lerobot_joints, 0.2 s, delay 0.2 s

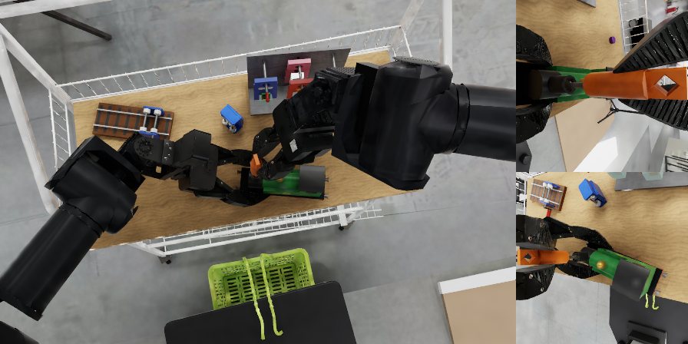R joints -90 -53 86 -122 129 -55 -43, 395 -76 209, -3 45 -89, -100 -5 1, 19. L joints -49 26 -69 -74 25 3 -62, 389 -89 80, -28 -82 -50, -95 32 1, 48. Camera 205 -27 979, 23 -6 -97, -24 -97 0
{"right_j1.pos": -89.9, "right_j2.pos": -52.9, "right_j3.pos": 86.1, "right_j4.pos": -121.7, "right_j5.pos": 128.9, "right_j6.pos": -54.5, "right_j7.pos": -42.6, "right_grip.pos": 20, "left_j1.pos": -49.4, "left_j2.pos": 26.5, "left_j3.pos": -69.2, "left_j4.pos": -74.0, "left_j5.pos": 24.8, "left_j6.pos": 3.4, "left_j7.pos": -61.7, "left_grip.pos": 51}

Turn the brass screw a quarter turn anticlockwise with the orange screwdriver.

{"right_j1.pos": -92.3, "right_j2.pos": -51.2, "right_j3.pos": 92.3, "right_j4.pos": -115.4, "right_j5.pos": 142.7, "right_j6.pos": -37.8, "right_j7.pos": -59.4, "right_grip.pos": 0, "left_j1.pos": -49.4, "left_j2.pos": 26.5, "left_j3.pos": -69.2, "left_j4.pos": -74.1, "left_j5.pos": 24.8, "left_j6.pos": 3.4, "left_j7.pos": -61.7, "left_grip.pos": 5}
